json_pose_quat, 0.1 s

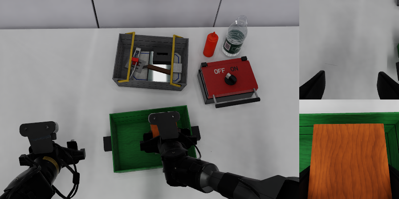R 312 -19 76, 62 8 -78, 12 -99 -1, 70. L 254 247 149, 61 5 -79, 10 -100 1, 59. Camera 17 24 924, 43 0 -90, 0 -100 0
{"right": {"position": [0.312, -0.019, 0.076], "rotation": [0.026, -0.942, -0.054, -0.331], "gripper": 0.070}, "left": {"position": [0.254, 0.247, 0.149], "rotation": [0.013, -0.945, -0.047, -0.323], "gripper": 0.059}}

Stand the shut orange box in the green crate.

{"right": {"position": [0.314, -0.020, 0.070], "rotation": [0.018, -0.940, -0.053, -0.337], "gripper": 0.029}, "left": {"gripper": 0.060}}
